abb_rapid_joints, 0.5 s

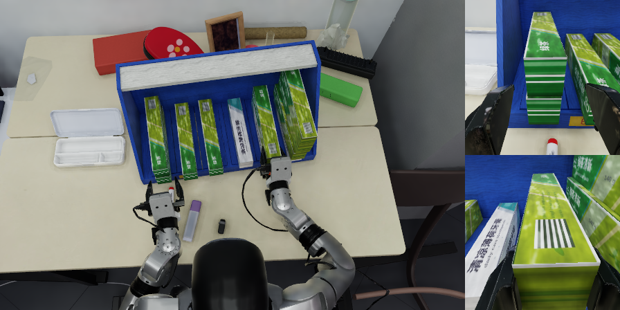R joints -36 -41 43 3 53 -5 -32, 412 -124 109, 99 11 -7, 11 -99 0, 36. L joints -5 28 -16 -39 -32 29 41, 317 159 121, 98 15 -12, 16 -99 1, 59. Camera -12 6 1035, 40 -3 -91, -3 -100 1
T_ROB_R: MoveAbsJ [-35.7,-41.2,43.0,3.0,52.9,-4.7,-31.7], vmax, fine, tool0;
T_ROB_R: g_MoveTo 35.7;
T_ROB_L: MoveAbsJ [-5.2,27.6,-15.8,-39.3,-31.9,29.5,41.4], vmax, fine, tool0;
T_ROB_L: g_MoveTo 58.8;

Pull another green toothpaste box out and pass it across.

T_ROB_R: MoveAbsJ [-33.3,-42.3,43.0,1.4,52.9,-6.2,-31.5], vmax, fine, tool0;
T_ROB_R: g_MoveTo 59.6;
T_ROB_L: MoveAbsJ [-19.8,26.3,-12.6,-19.4,-33.1,27.1,34.1], vmax, fine, tool0;
T_ROB_L: g_MoveTo 56.4;
